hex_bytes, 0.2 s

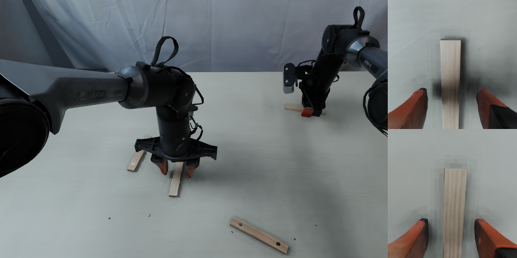R 308 481 558, 1 99 17, 22 -17 96, 39. L -39 474 340, 0 100 -1, 99 0 -13, 44. Camera 497, -1 71 70, 100 1 0

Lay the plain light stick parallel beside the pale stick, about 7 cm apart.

8037E98238008008009F87FE8017C98008008008E2
